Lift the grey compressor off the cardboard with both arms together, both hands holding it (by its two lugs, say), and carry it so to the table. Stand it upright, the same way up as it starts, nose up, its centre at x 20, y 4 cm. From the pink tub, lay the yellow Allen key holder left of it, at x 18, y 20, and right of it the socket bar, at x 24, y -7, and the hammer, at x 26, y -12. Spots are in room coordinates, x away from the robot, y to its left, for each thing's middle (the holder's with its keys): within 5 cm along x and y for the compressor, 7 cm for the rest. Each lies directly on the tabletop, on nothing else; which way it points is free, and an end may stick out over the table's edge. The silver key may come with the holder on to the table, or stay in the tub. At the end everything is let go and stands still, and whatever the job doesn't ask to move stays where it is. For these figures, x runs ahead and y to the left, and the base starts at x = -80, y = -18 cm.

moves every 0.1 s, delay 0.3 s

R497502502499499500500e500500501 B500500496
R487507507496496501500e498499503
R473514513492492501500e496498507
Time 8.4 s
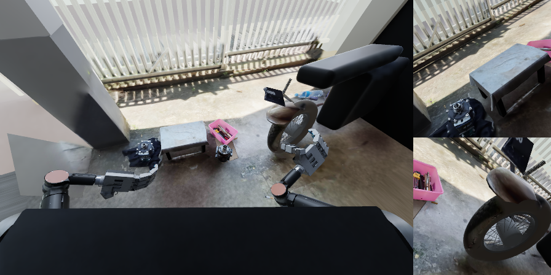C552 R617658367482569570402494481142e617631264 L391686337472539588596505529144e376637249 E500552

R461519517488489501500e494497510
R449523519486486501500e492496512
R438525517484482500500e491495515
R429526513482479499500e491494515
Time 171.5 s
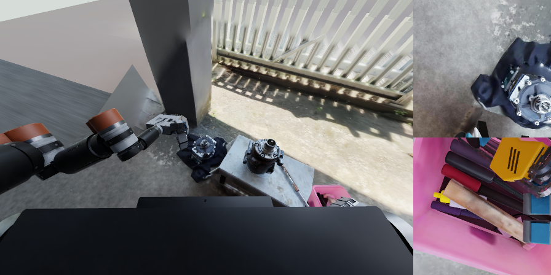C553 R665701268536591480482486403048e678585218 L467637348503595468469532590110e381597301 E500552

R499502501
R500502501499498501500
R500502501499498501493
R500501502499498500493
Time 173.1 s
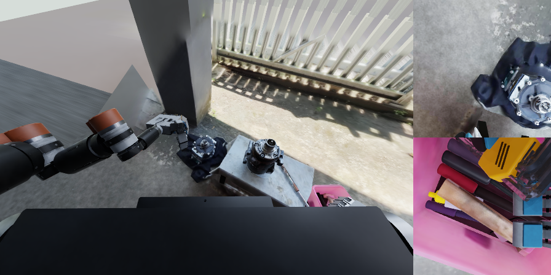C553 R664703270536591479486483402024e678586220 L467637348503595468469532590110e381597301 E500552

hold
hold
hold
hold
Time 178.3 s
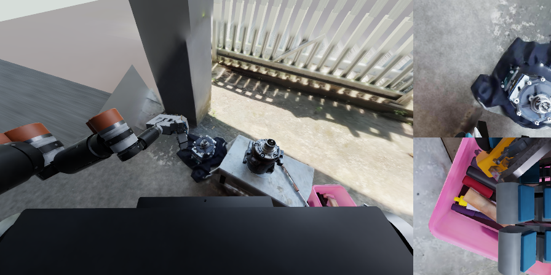C553 R663688259537590479486483403000e682570219 L467637348503595468469532590110e381597301 E500552

R501493500
R501489502
R501487502
R502487501
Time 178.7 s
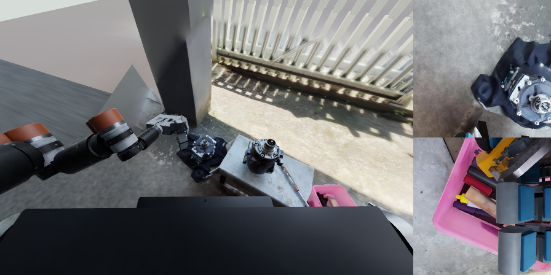C553 R664683259537590479486483403000e683565221 L467637348503595468469532590110e381597301 E500552

R502487501
R501490501
R501490503
R502489505
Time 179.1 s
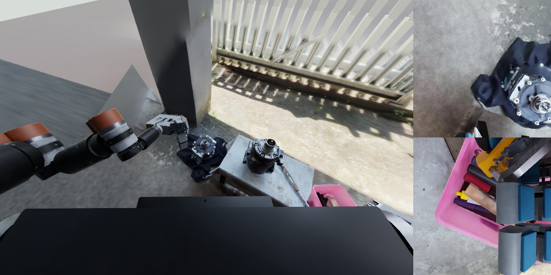C553 R664677260537591479486483402000e683559224 L467637348503595468469532590110e381597301 E500552

R503488505
R503488505
R502489504
R502490504
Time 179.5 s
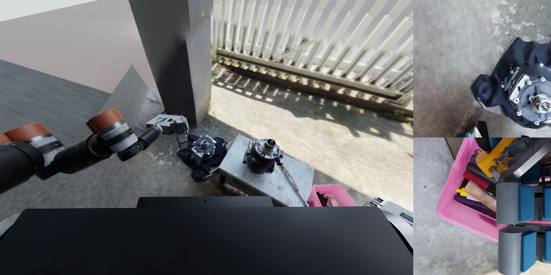C553 R665672262537591479486483403000e683554227 L467637348503595468469532590110e381597301 E500552

R502490505
R502490506
R503490506
R502495503
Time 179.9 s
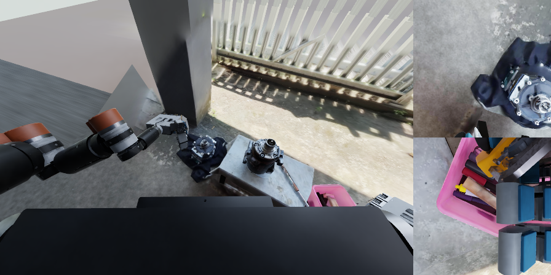C553 R666667264537591479486483403000e683549231 L467637348503595468469532590110e381597301 E500552

hold
hold
hold
R500500502e500501500
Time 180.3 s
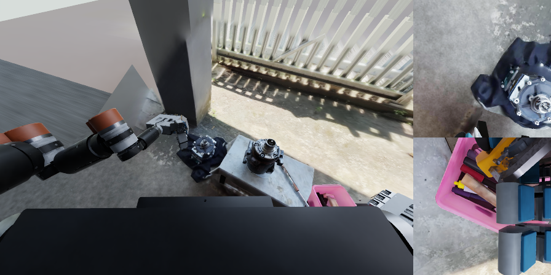C553 R667664266537590479486483402000e683546234 L467637348503595468469532590110e381597301 E500552

R503499510503502499500e500502498
R507498521507504497500e501504495
R510497530509507495500e501506493
R514494538511510494500e501507492
R517490544512511494500e501509490
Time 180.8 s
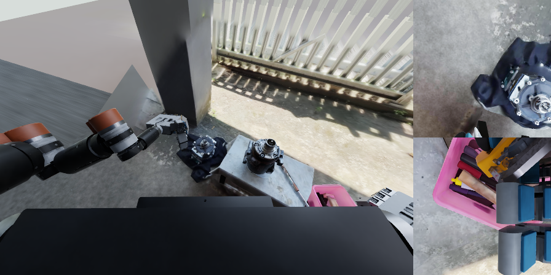C553 R668663270538591481484486402000e683547234 L467637348503595468469532590110e381597301 E500552

R520487547513513494500e501511490
R523484548513515494500e501514489
R525481547513517494500e500516490
R526479544512519495500e500519491
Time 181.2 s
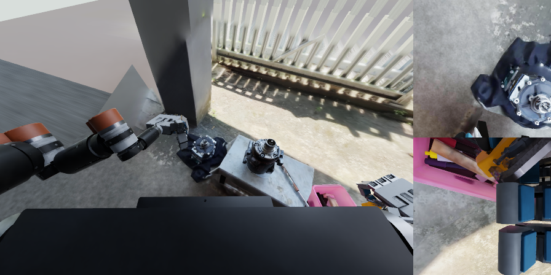C553 R675660287545589490468506405000e683550230 L467637348503595468469532590110e381597301 E500552

R525479541511519497500e500521493
R522479537509519499500e500523495
R518482533507519501500e499524498
R514484530505517503500e499525501
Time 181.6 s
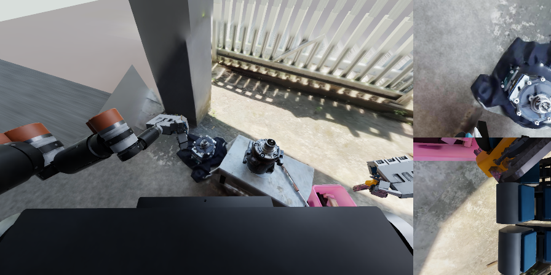C553 R687651307551586493445526421000e683558226 L467637348503595468469532590110e381597301 E500552

R507487528503515505500e498525503
R500488527501513507500e498526507
R491491527500510509500e497525510
R483491527499507510500e497524513
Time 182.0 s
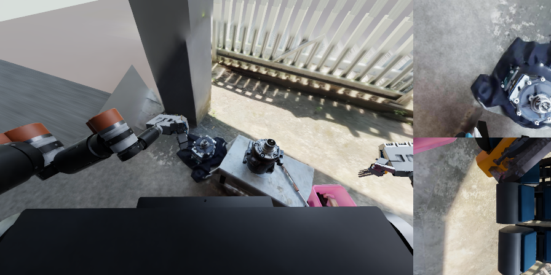C553 R695644321547587486425531442000e683568225 L467637348503595468469532590110e381597301 E500552

R476490528498503511500e497522516
R471488530498500512500e496519518
R465486530498497511500e496517520
R462484529499494510500e496515520
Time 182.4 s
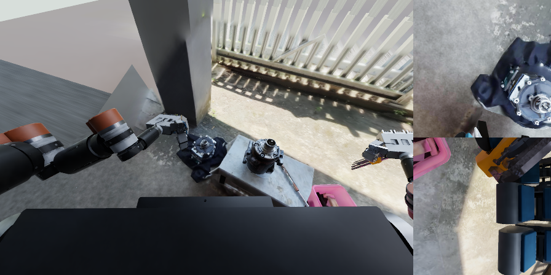C553 R691640332533592477414519452000e682578230 L467637348503595468469532590110e381597301 E500552

R460481528499492509500e496512520
R459479525499490508500e496509521
R460479523500489507500e496507519
R463479520501490506500e496505518
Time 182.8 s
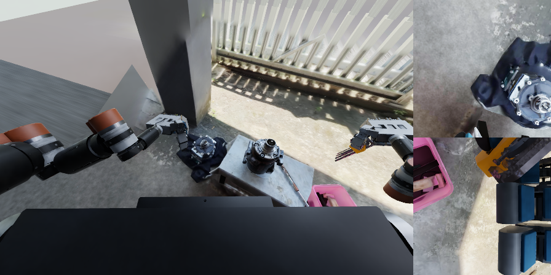C553 R676634344520595474416503447000e680585238 L467637348503595468469532590110e381597301 E500552

R467479517501490505500e496503517
R472481513501491503500e497502514
R477484510501493502500e497501512
R483489507501494501500e498501508
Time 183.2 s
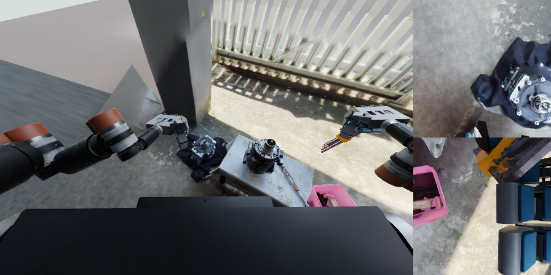C553 R659626353514596476425495434000e678588246 L467637348503595468469532590110e381597301 E500552

R490493504501497501500e499501504
R497498501e500501502
hold
hold
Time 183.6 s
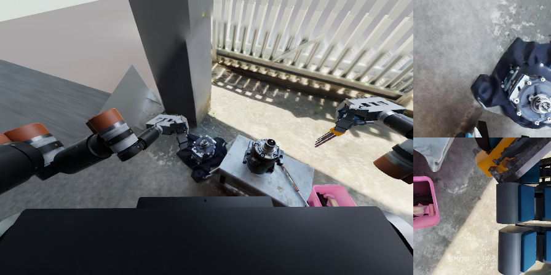C553 R650619356514597479433494426000e677588251 L467637348503595468469532590110e380597301 E500552

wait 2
B500505499
B499510499
B499515499
B499519500
B498521500
B498521500
B498521500
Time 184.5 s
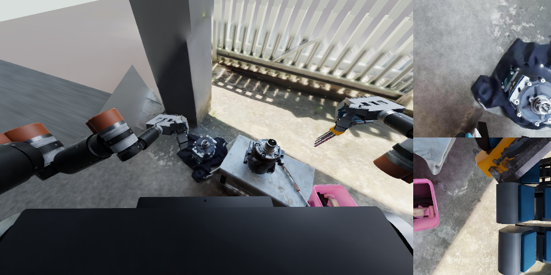C551 R652617356514597479432493427000e678586250 L469635350503595468470532590110e382595304 E500552

B498521500
B499521500
B499521500
B499521500
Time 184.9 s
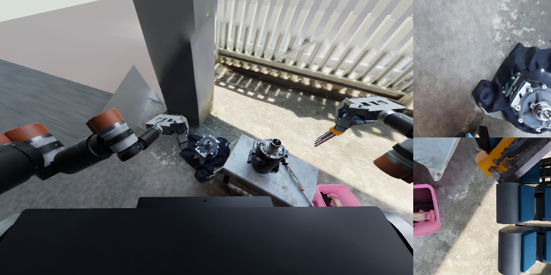C553 R651620355514597479434493426000e679590250 L468638345504595468468532589110e382598297 E500552

B499521500
B498521500
B498521500
B498521500
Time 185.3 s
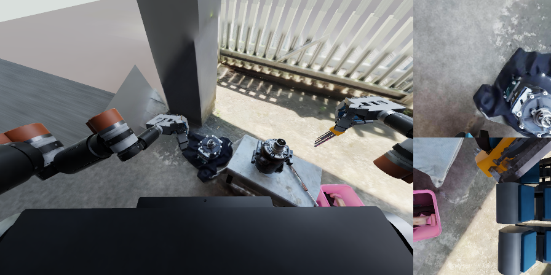C553 R652620355514597479433493426000e680589250 L469638347503595468468532589110e383598298 E500552

B498521499
B498521499
B499521500
B499521500
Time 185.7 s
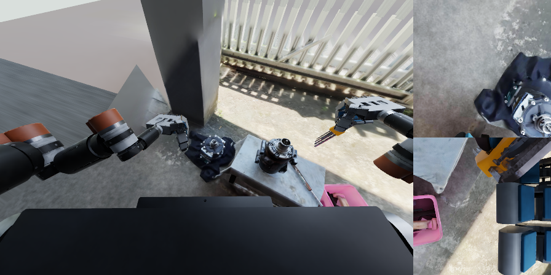C552 R653614358514597479433493426000e680583252 L470632351503595468469532590110e383591304 E500552

B499521500
B498521500
B498522500
B498522500
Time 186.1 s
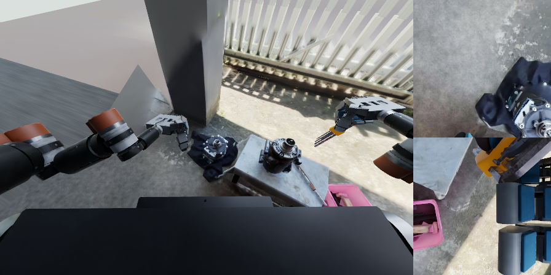C552 R652616356514597479433493426000e681586250 L470634346503595468468532589110e384594298 E500552

B498522500
B499521500
B499521500
B499521500
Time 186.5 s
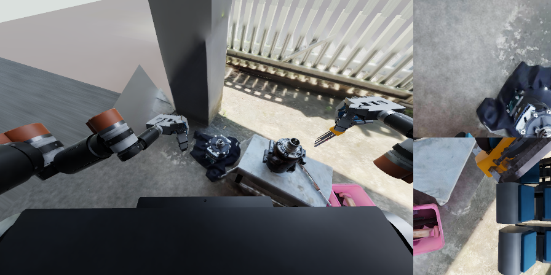C552 R653616355514597479433493426000e681585250 L470634347503595468468532589110e384594299 E500552

B498521500
B498516500
B499511500
B499507500
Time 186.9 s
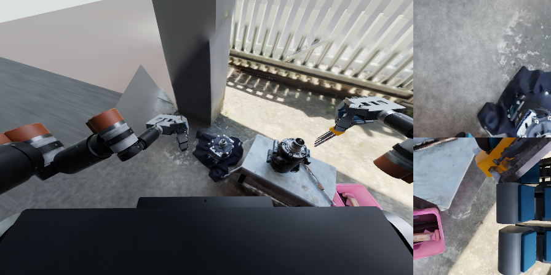C552 R647617359514597479433493426000e676587254 L465635350504595468468532589110e379595301 E500552

hold
hold
hold
hold
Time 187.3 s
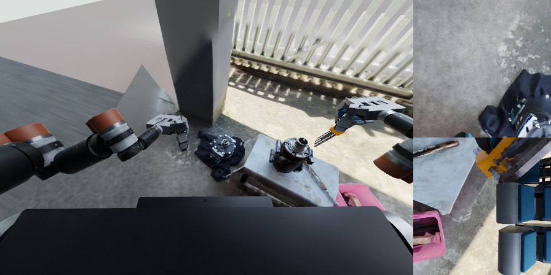C552 R653618357514597479433493426000e681587252 L471635349503595468469532590110e384595301 E500552

R498502503e498502504
R492506511499500501500e493508514
R483510521497499503500e485515527
R471513529496498504500e477519539
R458513533495498504500e468519547
R447513535493496504500e460516553
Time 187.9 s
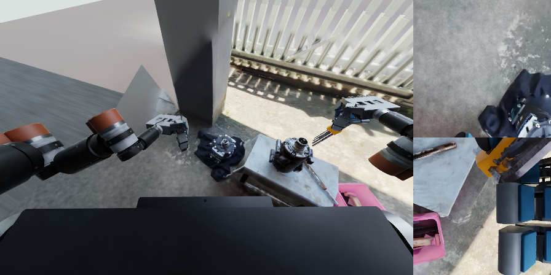C552 R651619360513596477433491426000e678589257 L471635349503595468469532590110e384595301 E500552

R436510534493493503500e453511553
R429506528492492502500e449505551
R428502521492491501500e447499545
R429497515493490500500e449495538
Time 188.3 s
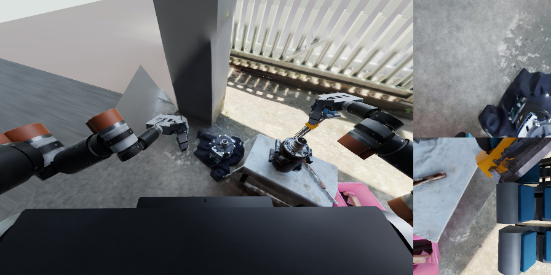C552 R632625375510594468437481424000e663596276 L471635349503595468469532590110e384595301 E500552

R438496509494491499500e455492529
R453496504496493499500e465493520
R473497501498496499500e480496510
R490499500e493498504
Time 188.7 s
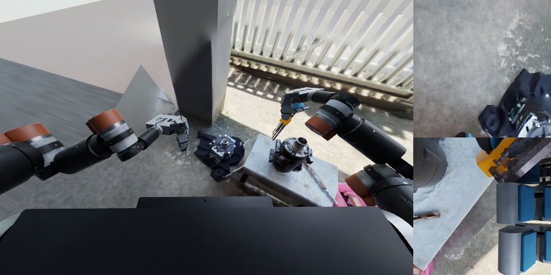C552 R603626383515590459448472419000e642596294 L471635349503595468469532590110e384595301 E500552

hold
hold
hold
hold
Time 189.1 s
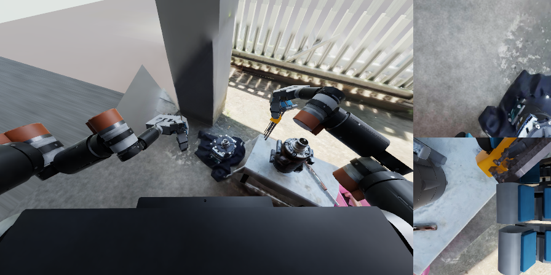C552 R593625383518589457452470418000e634595298 L471635349503595468469532590110e384595301 E500552

R490512488498495502500e500510495
R468534459493486507500e501531481
R457544439491481511500e502544469
R468531450494486510500e502535472
R488514478497495505500e501515487
R498503497
